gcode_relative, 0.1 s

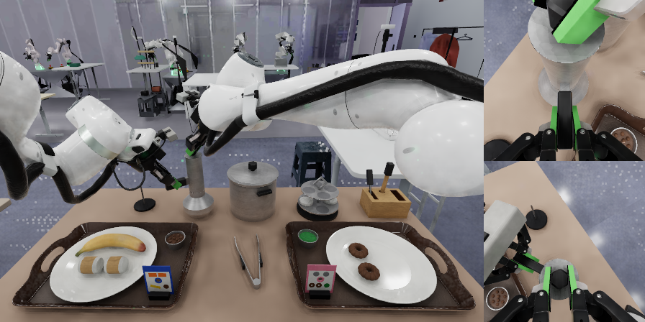R 643 155 238, 33 57 -76, 87 -49 1, 23. L 606 214 138, 32 -50 -80, -84 -54 0, 19. Camera -102 -24 555, 90 3 -43, 3 -100 -2

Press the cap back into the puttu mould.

T1 G91 G1 X0.0 Y0.0 Z2.6 A0.0 B0.0 C0.0 S0.0
T2 G91 G1 X0.0 Y0.0 Z0.0 A0.0 B0.0 C0.0 S0.1
